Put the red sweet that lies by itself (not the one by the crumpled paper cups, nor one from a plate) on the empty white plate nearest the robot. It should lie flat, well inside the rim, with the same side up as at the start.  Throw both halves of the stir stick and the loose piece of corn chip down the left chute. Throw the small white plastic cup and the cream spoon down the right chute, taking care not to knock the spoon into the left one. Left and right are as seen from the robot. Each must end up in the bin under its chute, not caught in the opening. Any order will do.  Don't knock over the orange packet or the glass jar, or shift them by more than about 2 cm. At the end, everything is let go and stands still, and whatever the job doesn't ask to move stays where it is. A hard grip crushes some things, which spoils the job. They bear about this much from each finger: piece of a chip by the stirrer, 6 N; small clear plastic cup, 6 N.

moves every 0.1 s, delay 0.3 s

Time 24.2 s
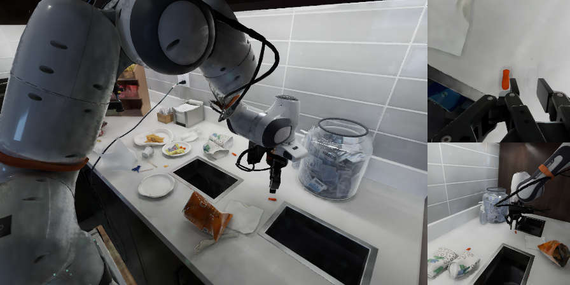C529 R555633404500600501521499598028e480500343

R510510507
R509508504
R508507503
R507506503
R505505502
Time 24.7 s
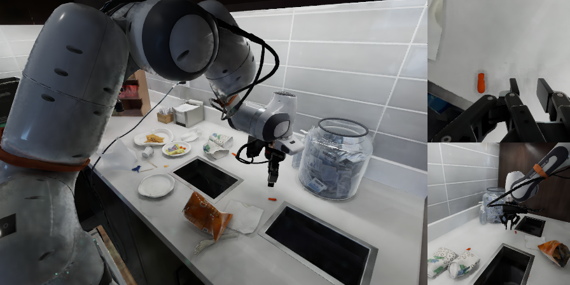C529 R556633411500600500521500598028e481503346

R503502501
hold
hold
R500498498
R499499498
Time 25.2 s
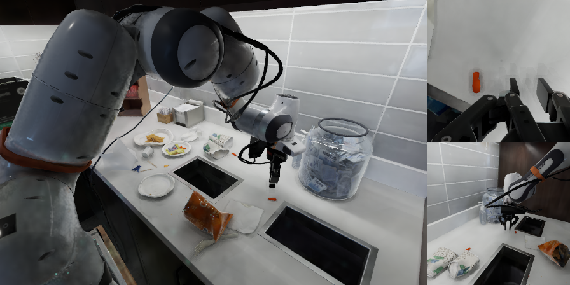C529 R558635412498600500522501597028e483505347

R499499498
R499499498
R499499498
R499499499
R499499499
R498499499
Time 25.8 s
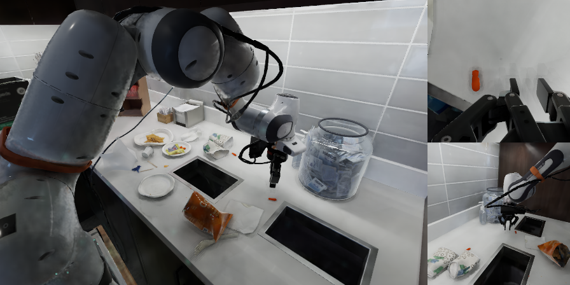C529 R558635412499600499522501598028e483505347

R498499499
R498499499
R498499499
R498499499
R498499499
R499499499
R499498499
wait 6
R499500498502502503500
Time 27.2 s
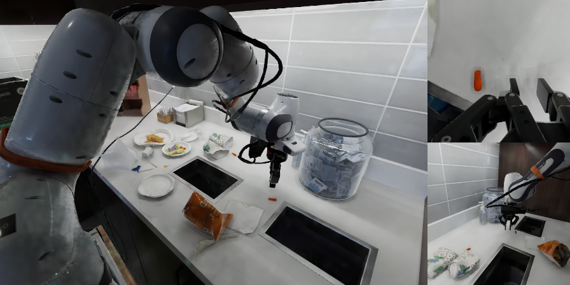C529 R558635412499600499522501597028e483505347

R498500494502504507500
R496498488504507514500
R495497485506508519500
R496495484509509523500
R498494485511509525500
R499497488512509526500
R500500492513508527500
